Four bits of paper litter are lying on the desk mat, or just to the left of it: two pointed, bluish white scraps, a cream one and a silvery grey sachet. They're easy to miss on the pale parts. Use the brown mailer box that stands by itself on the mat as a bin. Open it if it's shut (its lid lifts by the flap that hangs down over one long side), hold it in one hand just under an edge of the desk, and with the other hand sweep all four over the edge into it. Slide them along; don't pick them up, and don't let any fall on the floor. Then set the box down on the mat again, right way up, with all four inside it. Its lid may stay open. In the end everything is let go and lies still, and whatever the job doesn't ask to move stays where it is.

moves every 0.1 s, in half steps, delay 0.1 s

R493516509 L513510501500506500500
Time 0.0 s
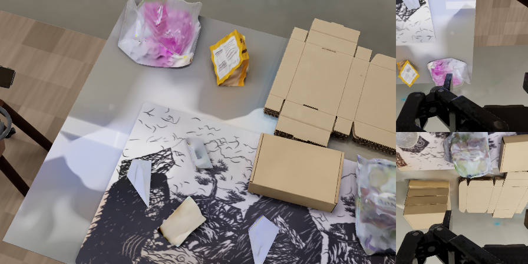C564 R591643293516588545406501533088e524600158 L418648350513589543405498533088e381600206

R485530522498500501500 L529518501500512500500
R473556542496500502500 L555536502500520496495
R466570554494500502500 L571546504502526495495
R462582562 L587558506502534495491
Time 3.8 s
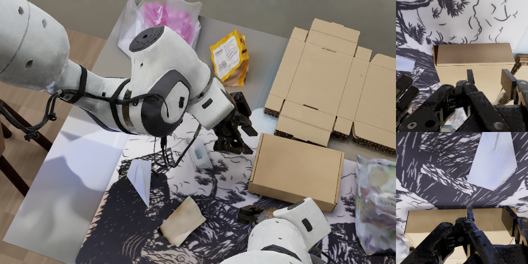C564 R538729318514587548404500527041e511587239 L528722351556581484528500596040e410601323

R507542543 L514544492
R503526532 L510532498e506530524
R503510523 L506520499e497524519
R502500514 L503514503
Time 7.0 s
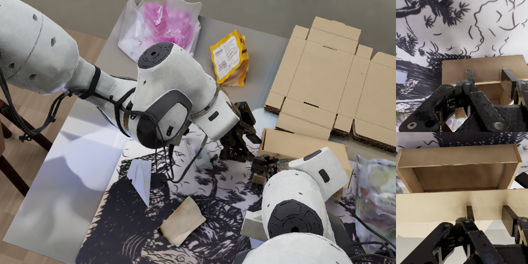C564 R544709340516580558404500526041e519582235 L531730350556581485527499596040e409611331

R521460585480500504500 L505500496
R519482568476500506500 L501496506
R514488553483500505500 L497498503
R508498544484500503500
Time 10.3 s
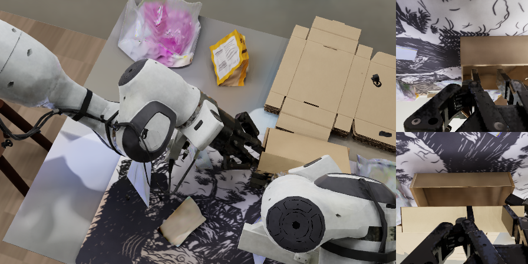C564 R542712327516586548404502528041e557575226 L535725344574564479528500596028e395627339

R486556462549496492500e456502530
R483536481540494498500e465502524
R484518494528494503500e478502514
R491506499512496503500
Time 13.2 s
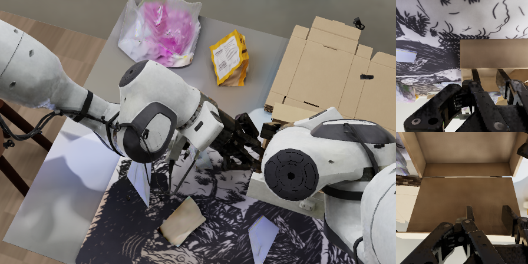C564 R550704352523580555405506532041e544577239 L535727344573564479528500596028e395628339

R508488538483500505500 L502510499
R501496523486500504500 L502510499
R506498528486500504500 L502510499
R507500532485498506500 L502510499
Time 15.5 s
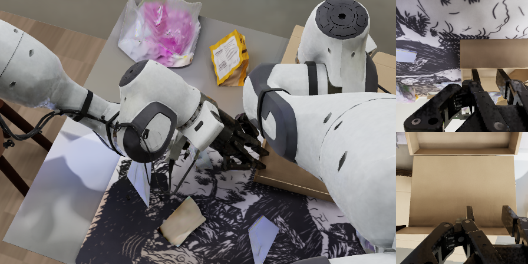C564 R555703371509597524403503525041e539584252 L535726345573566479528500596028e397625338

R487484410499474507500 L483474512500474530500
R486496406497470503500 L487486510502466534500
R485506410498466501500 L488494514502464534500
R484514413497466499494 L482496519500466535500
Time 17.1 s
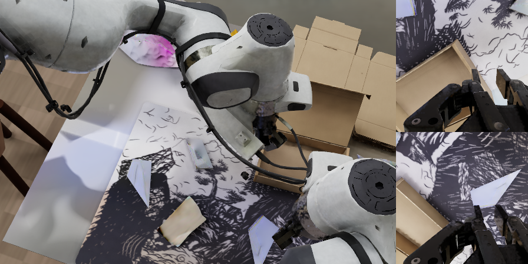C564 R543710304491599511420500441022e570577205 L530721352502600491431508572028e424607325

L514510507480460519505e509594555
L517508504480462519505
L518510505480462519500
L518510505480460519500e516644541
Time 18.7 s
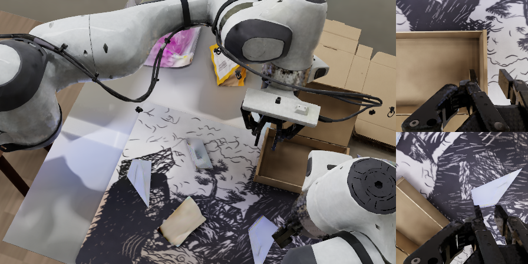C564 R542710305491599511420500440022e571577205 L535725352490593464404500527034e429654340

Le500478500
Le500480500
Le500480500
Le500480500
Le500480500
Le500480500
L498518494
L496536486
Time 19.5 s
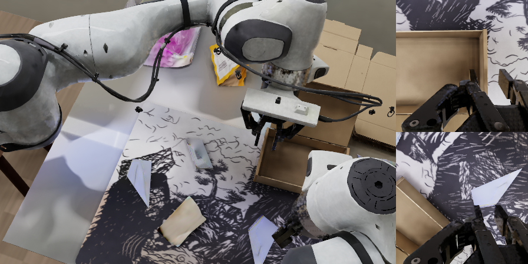C564 R542710305491599511420500440022e571577205 L536725353490593464404500527034e429654340

L497548482
L497546484e485492504
L494528492501498497494e486478504
L497512497501500497494
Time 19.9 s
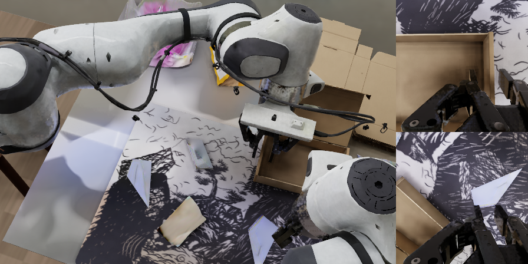C564 R542710305491599511420500440022e571577205 L535734349489592463404500527033e428656340

L497500499502500499467
L499504498501500502472
L500502500500500500475
L501502502500500500485
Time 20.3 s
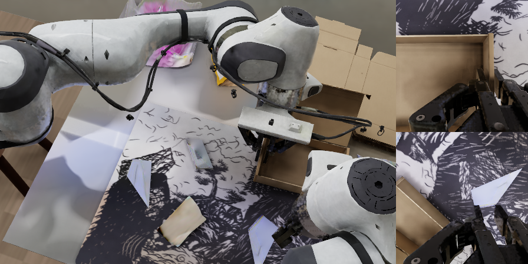C564 R542710305491599511420500440022e571577205 L534735348490593464404500527011e427654340

L501500502500500500493
L500500500500500500494
L500500500500500500494
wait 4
L492482497
L485464491
L475444487
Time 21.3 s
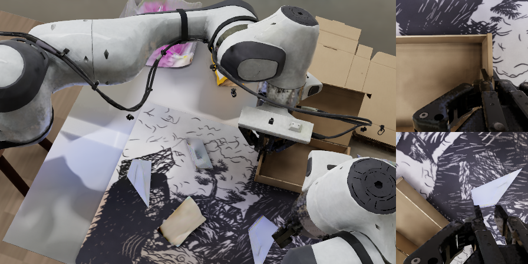C564 R542710305491599511420500440022e571577205 L534733348490593464404500527006e426653341

L472440486e466448506
L483466490e479460502
L494490496
L503508497
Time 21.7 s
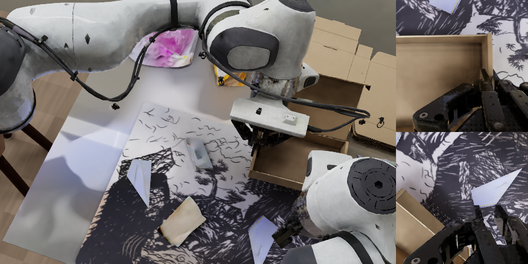C564 R542710305491599511420500440022e571577205 L530723347490593464404500527006e421646341

L501506497
hold
hold
hold
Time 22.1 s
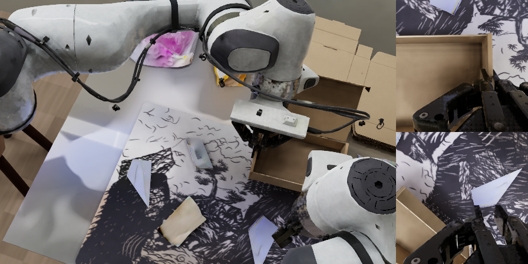C564 R542710305491599511420500440022e571577205 L530724346490593464404500527006e421646342

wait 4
L485500500500494500495
L468500501500490500495
L432500499502480499495
L410500498502472499495
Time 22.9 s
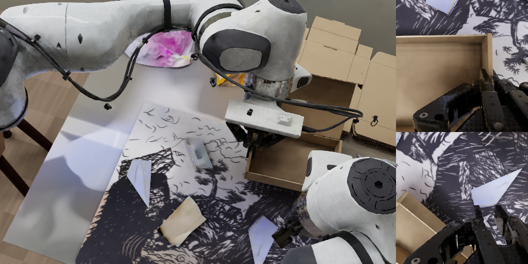C564 R542710305491599511420500440022e571577205 L525724347491593463402499522005e415646342

L387498496501466497495
L379498498501462497495
L377498497501462497495e348474470
L378498496502462499495e357468455
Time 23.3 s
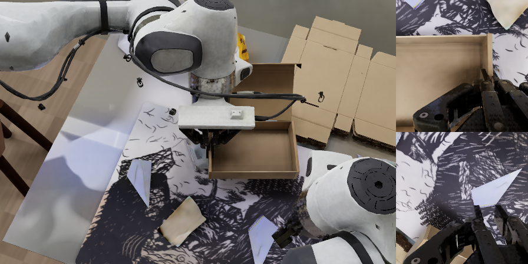C564 R542710305491599511420500440022e571577205 L502724347501593462400500496005e387643341

L379498498502462499495
L381498497502462499495
L379498498501462497495
L378498500502462499495
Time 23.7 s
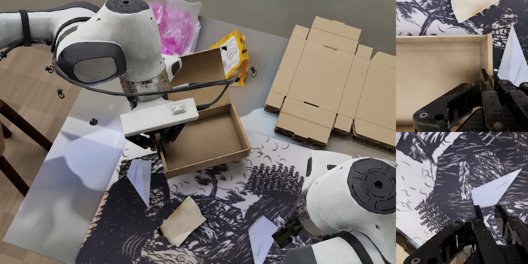C564 R542710305491599511420500440022e571577206 L477725346512592464405500468005e359638328

R486504508500494500500 L378496500502462499495
R470508515500488500500 L380496499503464501495
R439518531501480502500e487492571 L380496499502464499495e419474374
R424524541502474504500e474492592 L379498502504462498495e434472367
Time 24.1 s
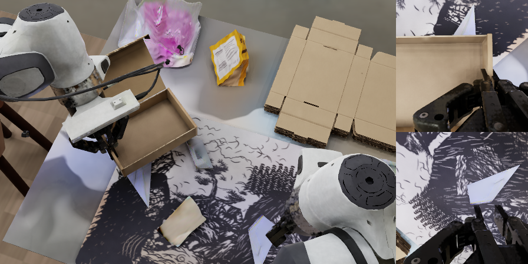C564 R539710306491599511423500437022e571577208 L454725346520592468416499445005e339637309

R409528548502470504500 L381498501502462499495
R408528550502468504500 L380496499502462499495
R403528553502466504500 L381496501503462501495
R406528554502466506500 L379496502503464501495
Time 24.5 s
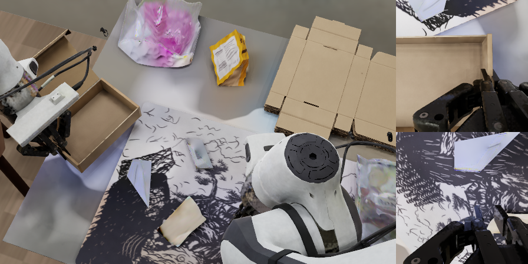C564 R519716315485599509441498419022e559576227 L425725347530592476438500421005e327632278

R427520549503472503500 L380498499503464501495
R434518539504474505500e319522504 L432498503503480501495
R409520548504468505500e321538510 L432498503503480501495e510484441
R388528553505462507500e342552522 L442522507499478503495e508488468
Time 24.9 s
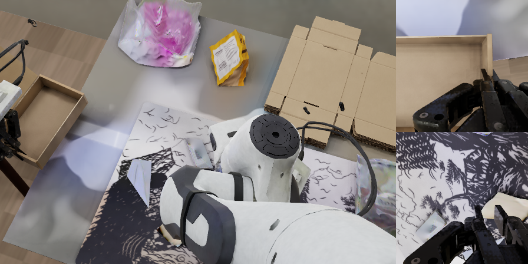C564 R506719322482598507457498410022e533578234 L404725346535592484457501410005e326631255

R388536555502464506500 L423546507501478502495
R408530550502468506500 L464574498501490497495
R410522550501466506500 L496584506
R408530548502466504500 L507588512
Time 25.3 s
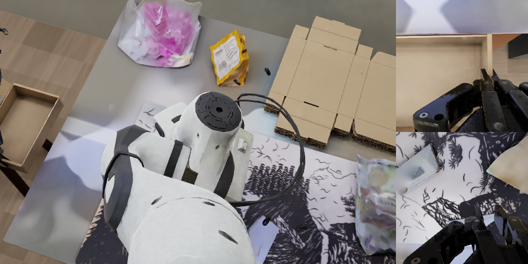C564 R483725332476597503483499401022e509588240 L394735345536592488468500405005e326632250

R404536550501466502500 L500586515
R445522530501482502500 L497550508
R488508514e483516507 L498516505
R512500497e498498496 L497494503
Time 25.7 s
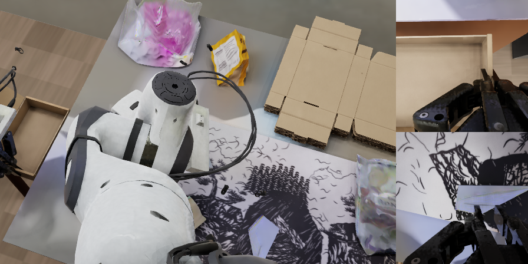C564 R468730340475597499501500400022e499598246 L395749346536592488468500405005e324637258

R503502497 L497496503
R501506497
R504506500 L497498503
R503504501
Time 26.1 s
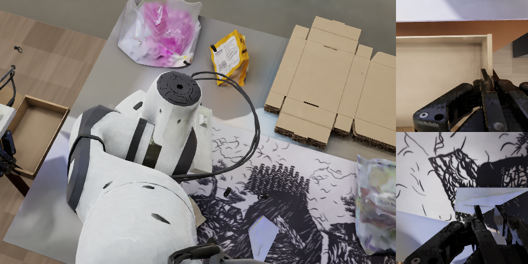C564 R469729339474597499501500400022e499597245 L394748347536593488468500405005e324637257

hold
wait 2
R496522495500498500500
R494542492500496500500
R496544495
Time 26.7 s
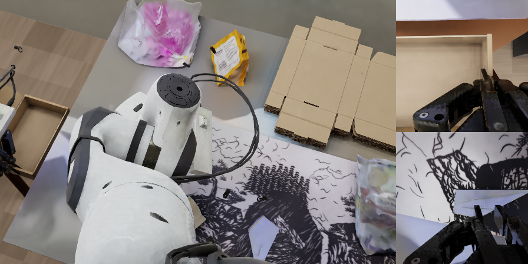C564 R469732339475597499502499400022e499598246 L394748347536593488468500405005e324637257

R498530501
R497510503
R501510502
R496508502
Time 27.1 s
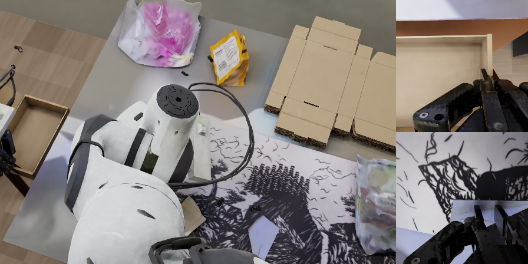C564 R468738338475597499503500400022e496602248 L394748347536593488468500405005e324637257

R496508502
R484508509500508500500
R473508518500516500500
R453508531500526500500
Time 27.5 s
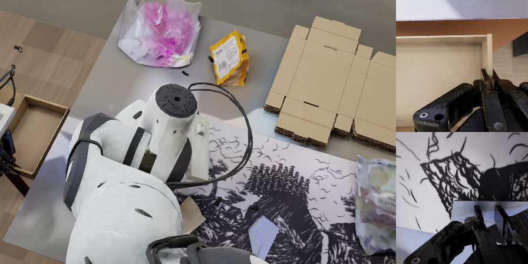C564 R466738340474597500499500400022e495603248 L394748347536593488468500405005e324637257

R442508538499532498500
R437510540499532498500
R439510541499532498500
R443510540499532498500e459554496
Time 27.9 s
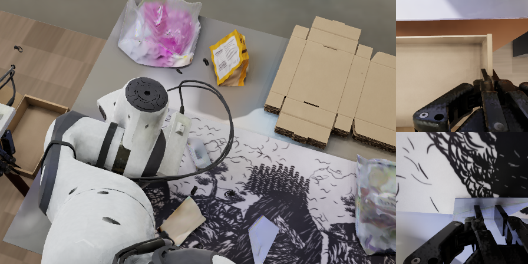C564 R454738348474596506476499403022e489610249 L394748347536593488468500405005e324637257

R443512540501532497500e459558496
R440512539499532498500
R441506541499534498500
R469498524499518498500
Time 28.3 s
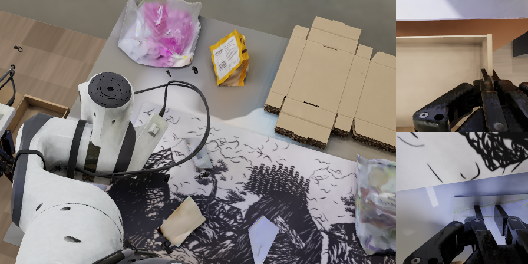C564 R443739355476596512456500410022e483619248 L394748347536593488468500405005e324637257

R492490506
R514476492498488501500
R520464491498476501500
R520458491498472501500
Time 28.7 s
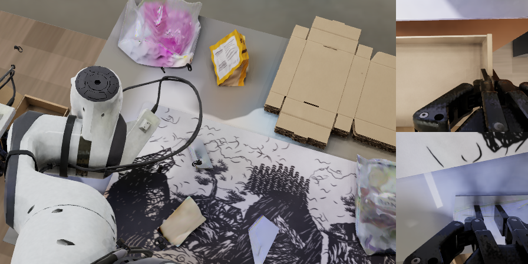C564 R440737358477597512454500411022e483621249 L394748347536593488468500405005e324637257

R522464491500472500500
R511482491500484500500
R505494496
hold
